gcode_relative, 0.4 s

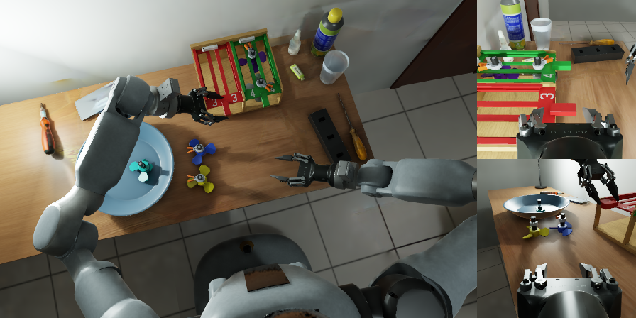R 354 -119 62, 38 82 -43, 91 -42 0, 55. L 553 2 122, 3 -76 -65, -100 -5 0, 67. Camera 160 34 1109, 22 -4 -97, -19 -98 0

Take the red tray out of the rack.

T1 G91 G1 X0.0 Y0.0 Z0.0 A0.0 B0.0 C0.0 S55.9
T2 G91 G1 X0.2 Y0.4 Z-0.6 A0.2 B0.0 C0.1 S0.0
